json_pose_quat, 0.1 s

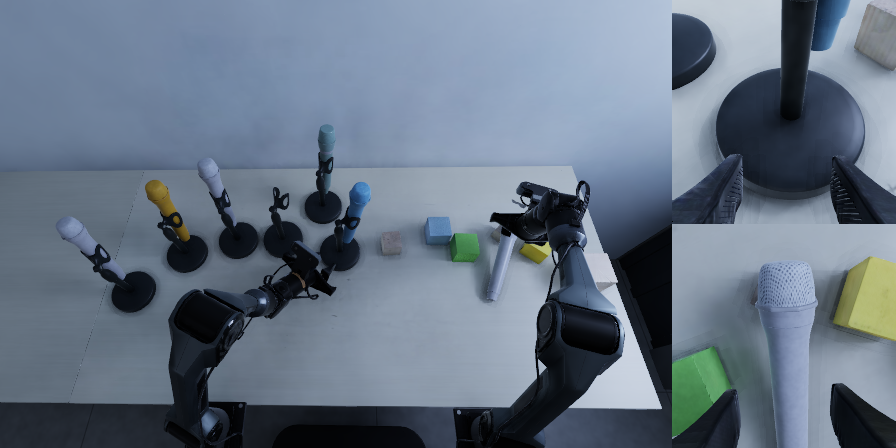R 435 -412 139, 24 -6 -97, -35 -94 -3, 52. L 396 71 47, 67 -51 -54, -60 -80 0, 48. Camera 4 1 967, 48 4 -87, 2 -100 -3
{"right": {"position": [0.435, -0.412, 0.139], "rotation": [0.009, 0.976, -0.178, 0.123], "gripper": 0.052}, "left": {"position": [0.396, 0.071, 0.047], "rotation": [0.153, 0.831, -0.279, 0.456], "gripper": 0.048}}

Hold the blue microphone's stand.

{"left": {"position": [0.397, 0.069, 0.054], "rotation": [0.157, 0.825, -0.279, 0.465]}}
